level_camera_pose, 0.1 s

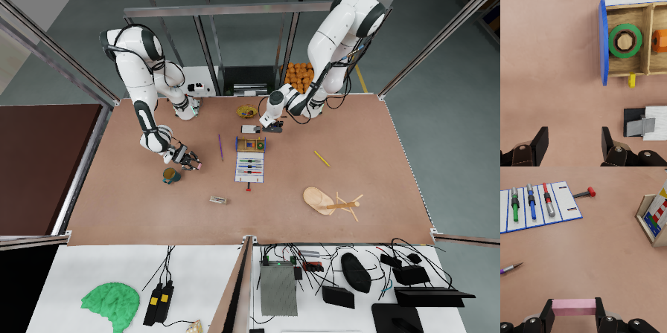R -380 953 345, 71 67 -23, -32 0 -95, 44. L 131 899 608, 4 98 17, -99 2 12, 57. Camera 1039, -2 94 33, 100 2 0
R405738336571567477468500405044 L533725402504598517401502512057

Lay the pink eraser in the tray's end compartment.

R414728340563575480471499404005 L534723404504598519405498530057
